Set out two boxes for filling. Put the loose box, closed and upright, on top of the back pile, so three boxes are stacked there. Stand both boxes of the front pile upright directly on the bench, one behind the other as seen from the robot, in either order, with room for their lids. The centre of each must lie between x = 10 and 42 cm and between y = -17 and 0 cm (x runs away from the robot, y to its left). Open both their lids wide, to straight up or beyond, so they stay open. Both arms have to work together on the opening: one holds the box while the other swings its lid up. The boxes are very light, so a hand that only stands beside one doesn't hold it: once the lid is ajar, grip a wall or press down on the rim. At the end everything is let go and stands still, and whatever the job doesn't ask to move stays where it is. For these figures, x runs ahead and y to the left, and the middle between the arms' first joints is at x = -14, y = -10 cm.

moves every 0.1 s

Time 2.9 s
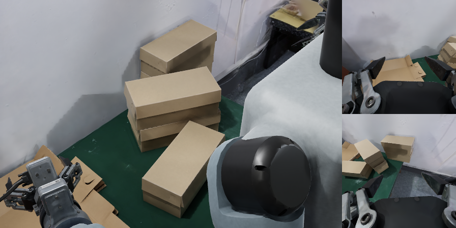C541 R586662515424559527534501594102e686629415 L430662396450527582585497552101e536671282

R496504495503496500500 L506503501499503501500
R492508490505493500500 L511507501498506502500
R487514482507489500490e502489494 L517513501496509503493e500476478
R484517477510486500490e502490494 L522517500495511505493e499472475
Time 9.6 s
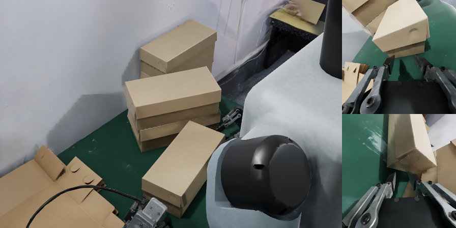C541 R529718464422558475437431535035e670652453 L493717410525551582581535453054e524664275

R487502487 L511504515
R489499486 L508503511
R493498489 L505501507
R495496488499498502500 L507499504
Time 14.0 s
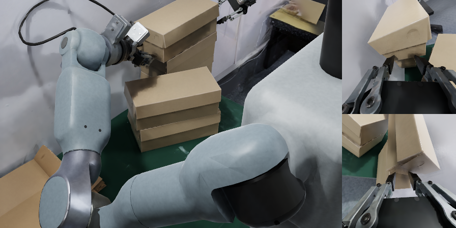C541 R528666549419557490446431547035e647593493 L485665506541550576571535439054e459659364

R500501521501500500500e488502509 L500502524
R499500516 L499502520
R498499512 L500502516
R498499507500500500500 L501502511499501500500
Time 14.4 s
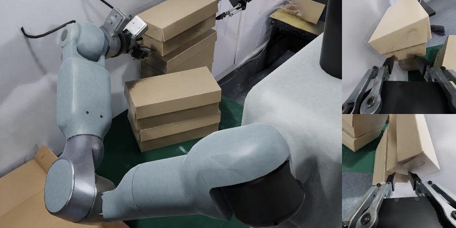C541 R528666556419557491446430547035e643593495 L485666514542550576570535438054e461657372

R498502504 L502505507
R498503502e500508502 L502506506
R498504501e501510502 L502507505
R498503500 L503506505e498496502
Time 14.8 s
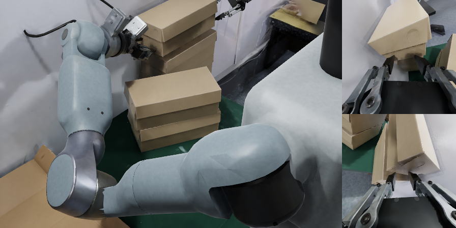C541 R528668558419558492446431548035e642595496 L485667516543550575570534437054e461657374

R498503500 L503505505e497495501
R497502498 L502505504
R496501498 L501504504
R497501498e501507501 L502504504
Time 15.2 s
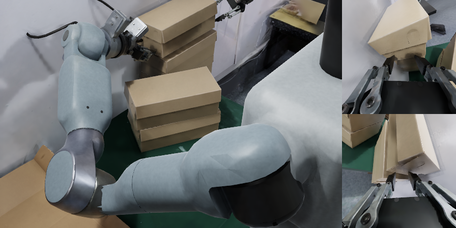C541 R528670559419558492446431548035e641595497 L484669517543550575570534437054e460655374

R497500498e502508500 L503502503
R497498497 L503500502
R498498496 L504499501
R498498496 L504499501
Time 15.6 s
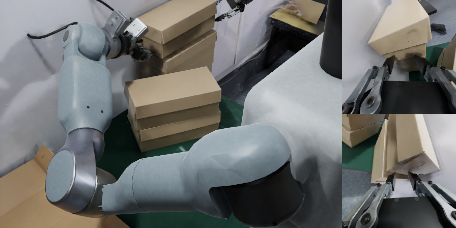C541 R528670559419558492446430548035e641597497 L484670517543550575570534437054e461656374

R498499495 L503499501
R497498495 L502499501
R497498495 L502499500
R497498495 L502499500
R497498495 L502499500
R497498495 L502499500
R497498495 L502499500
R497498495 L502499500
R497501495 L502503500
R497505495 L502506500
R497506494 L502508500
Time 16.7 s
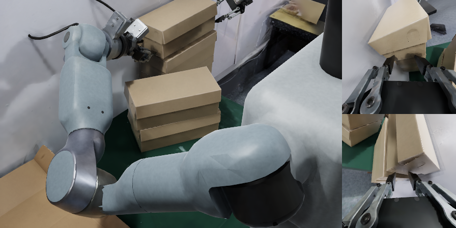C541 R528672560419558493447430548035e641598497 L485671518543550575570535437054e461656374

R497505494 L501508500
R497502494e502507500 L501505500
R497501494e503508499 L502504500
R500499499 L500500497
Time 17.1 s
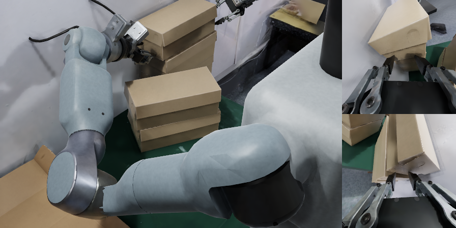C541 R528673559419558492446430548035e641600497 L485672517543550575570534437054e461656374

R505498503 L497498495e494495494
R514498507499500501500 L489494485501502501500e489493486
R522498511 L479494476501503502500
R522501496498504499500 L478495469501506502500
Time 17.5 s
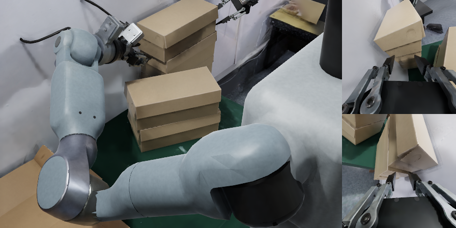C541 R534673562419558492447431549035e644602496 L482670511546549574566536434054e458654369

R517501480497507499500 L480496467501508503500
R509498466496506500500 L480498467501508504500
R506497462497505500500 L484498474501506503495
R505497460497505499500 L488499481500504502495
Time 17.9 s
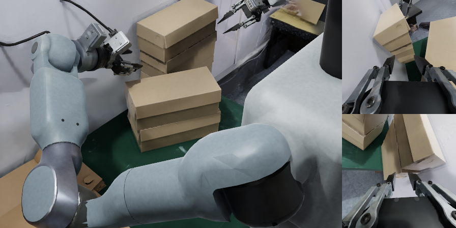C541 R541675551420560498450436559035e658608486 L476669499552550569557540428051e454652362

R504497459496505499500 L491500483500504502500
R500495472498503501500 L492500489
R502496473499503500500 L491500489500502501500
R506499469498505499500 L492500486501504501500
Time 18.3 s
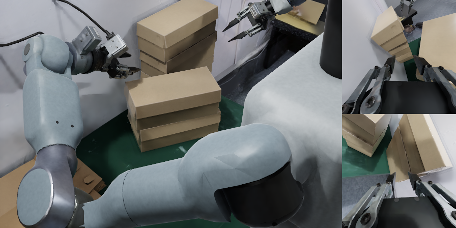C541 R544676540422562502454439565035e667615477 L475668494555551566552542425049e453651359

R506499461497506499500 L488500484500504502500
R502497473498503500500 L491501489
R502496473498503500505 L491500489500502501500
R506499470498506499505 L491501485501503501500
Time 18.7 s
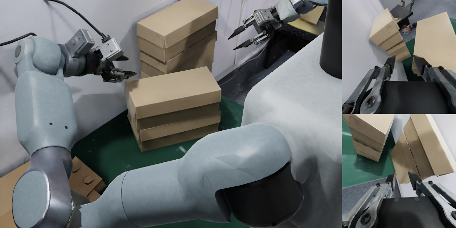C541 R547676529423564506458443571038e674622467 L473668489557551564547543423049e452649357

R507501461497506499500 L488501483500503501500e492489487
R503499473498503499500 L492501489e492488490
R503499474498503499500 L491503487499503502495
R507500469498506498500 L490502482501505503495
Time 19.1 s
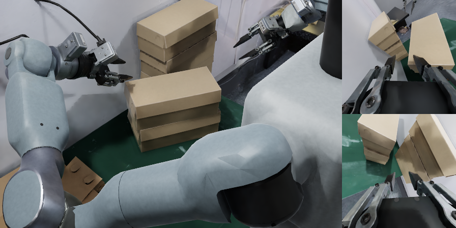C541 R550677518425566510463447576040e679626457 L471668484560552561541545421047e450646354

R508502461497506498500 L486503478500505503500
R503499473498503500500 L490502486
R496504475498503500500 L490508484500503501500e494488488
R493510472498505499500 L488516476501506502500e493488484
